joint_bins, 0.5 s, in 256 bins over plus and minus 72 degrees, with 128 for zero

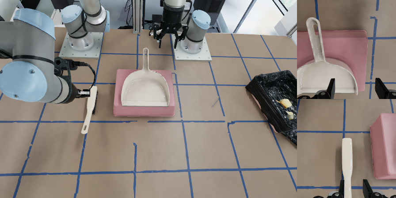R joints 91 -65 70 -69 -90 -179, 541 -226 243, -45 0 -89, -1 100 0, 32. L joints -110 -68 -116 -76 94 -200, 317 131 295, 17 0 -99, 1 100 0, 65. Camera 874 2 792, -50 7 -86, 3 100 6

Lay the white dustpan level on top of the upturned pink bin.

done
